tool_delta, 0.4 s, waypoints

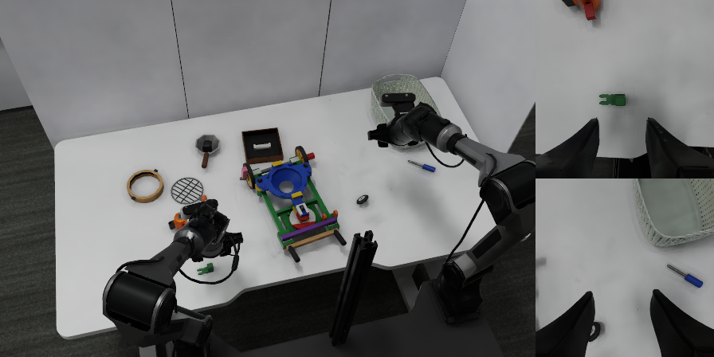R 304 1044 873, -4 86 51, 100 0 8, 46. L -130 1123 598, -9 97 23, 96 2 27, 37. Camera 1231, 0 81 58, 100 0 0

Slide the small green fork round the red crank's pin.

R500500500500500500501 L492497524499500499501
